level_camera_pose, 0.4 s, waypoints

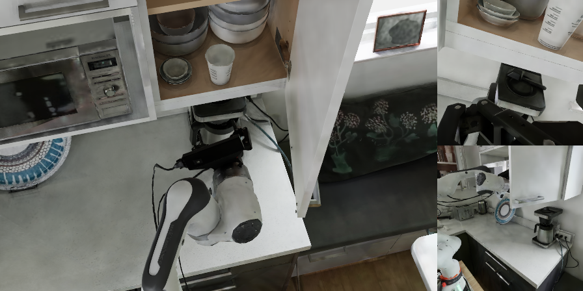R -5 1185 778, -20 26 94, 93 -27 27, 87. Camera 1735, 0 85 52, 100 0 0
R499796445480526594593473527087

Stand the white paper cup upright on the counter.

R504777462489523597599499512088
